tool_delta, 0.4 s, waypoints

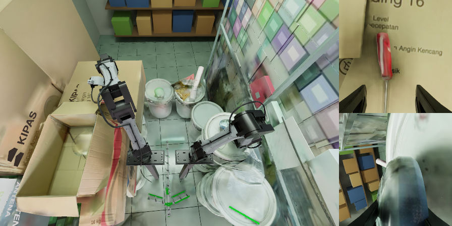R 443 894 396, 18 57 80, -10 82 -56, 37. L -360 699 530, -44 90 0, -9 -4 99, 57. Camera 994, 1 87 49, 100 -1 0

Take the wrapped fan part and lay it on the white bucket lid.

R494512501499498504463 L500500500501501500499
